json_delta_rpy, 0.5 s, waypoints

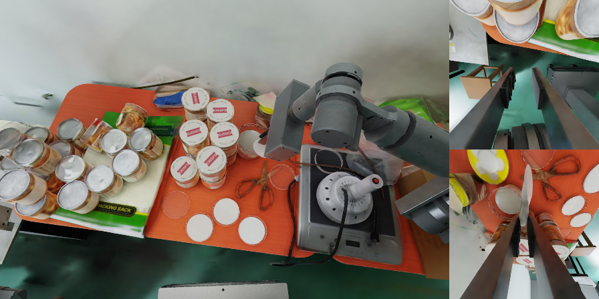R 585 -123 200, 15 25 -96, -96 29 -8, 9. L 385 537 164, -3 0 -100, 1 -100 0, 23. Camera 289 2 781, 42 -3 -91, -4 -100 1

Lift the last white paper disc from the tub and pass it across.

{"right": {"position": {"x": -42.2, "y": 29.4, "z": -2.2}, "rotation": {"roll": 0.4, "pitch": 0.2, "yaw": -3.1}, "grip": 0.03}, "left": {"position": {"x": -0.1, "y": 0.0, "z": 0.0}, "rotation": {"roll": 0.0, "pitch": -0.1, "yaw": 0.1}, "grip": 0.22}}
